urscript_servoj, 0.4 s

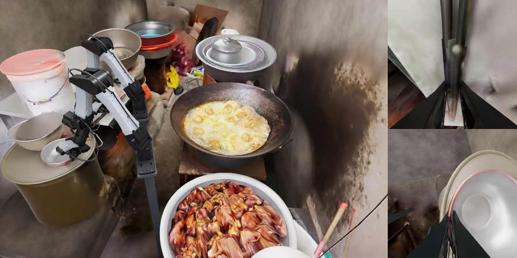R joints 144 122 52 -1 -28 -83, -347 -39 65, -51 -21 -84, -71 65 27, 5. L joints 139 128 55 -17 8 -100, -219 416 12, 10 11 -99, -85 52 -3, 26. Camera 33 -1008 948, 17 76 -63, 98 -22 0
servoj([2.5171, 2.1209, 0.8996, -0.0156, -0.4848, -1.4470]) # right
rq_move(241) # right
servoj([2.4250, 2.2313, 0.9586, -0.2959, 0.1474, -1.7422]) # left
rq_move(188) # left

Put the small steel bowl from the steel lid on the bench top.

servoj([2.5056, 2.0423, 0.8642, -0.0741, -0.4875, -1.4597]) # right
rq_move(255) # right
servoj([2.4072, 2.0200, 0.9932, -0.5254, 0.1517, -1.7363]) # left
rq_move(255) # left
